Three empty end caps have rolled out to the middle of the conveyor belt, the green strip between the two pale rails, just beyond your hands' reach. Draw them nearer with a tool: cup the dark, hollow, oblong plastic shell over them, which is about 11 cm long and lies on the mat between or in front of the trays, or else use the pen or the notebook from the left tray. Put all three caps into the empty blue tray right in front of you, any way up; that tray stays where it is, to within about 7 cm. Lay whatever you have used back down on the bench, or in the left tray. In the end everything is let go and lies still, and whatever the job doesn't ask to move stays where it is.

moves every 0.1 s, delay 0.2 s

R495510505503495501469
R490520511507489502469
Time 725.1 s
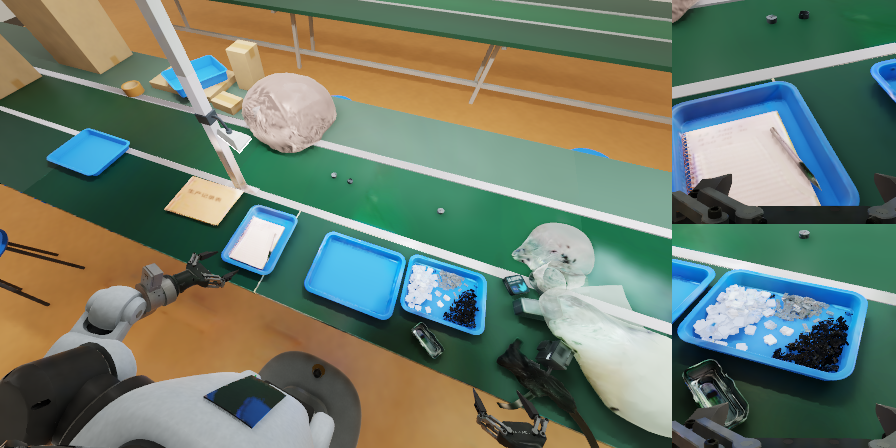C559 R596685244505560580600497496103e522655135 L410687329548559565579504439102e353637192

R487529514508486504477
R487531514509485505493
R487532515509485505500e529500508
R488533514509486504500e533498508
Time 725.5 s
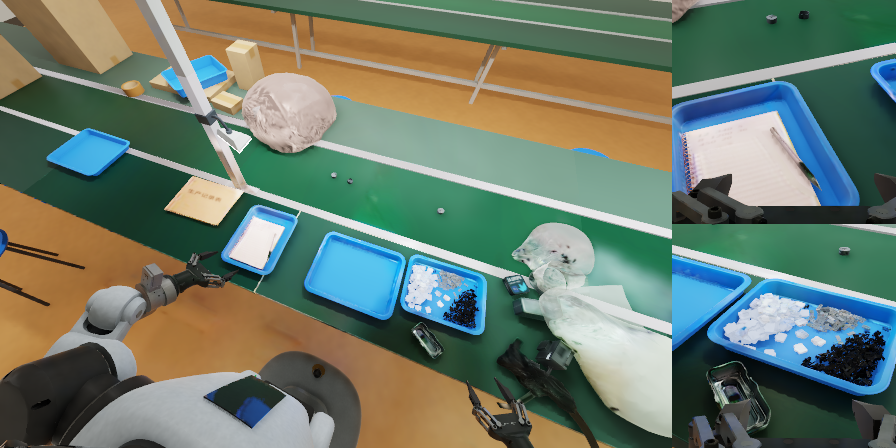C559 R592693249489551585599499513073e526656137 L410687329548559565579504439102e353637192

R487534513508485504500
R487533513507486505500
R495520509504492503500e528496510
R496516508504493502500e528491506
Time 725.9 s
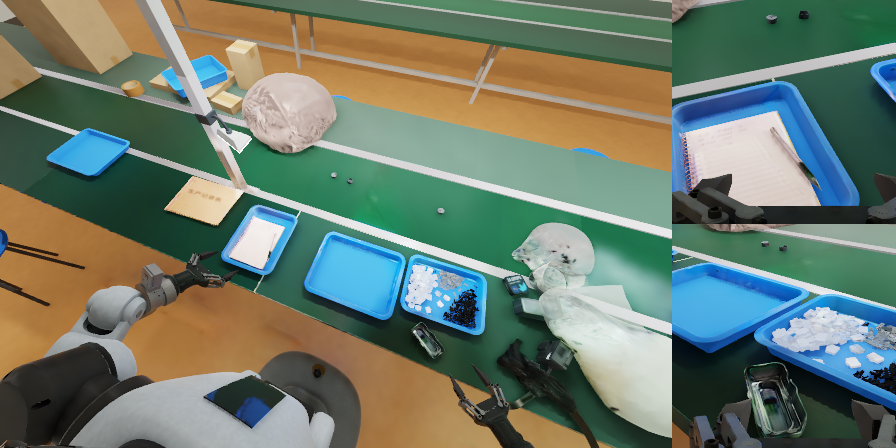C559 R585705254467539586594501535072e537658143 L410687329548559565579504439102e353637192

R493518506504491502500
R492520507504492503500
R496514506504494502500e522496512
R497510506503495501500e523490507
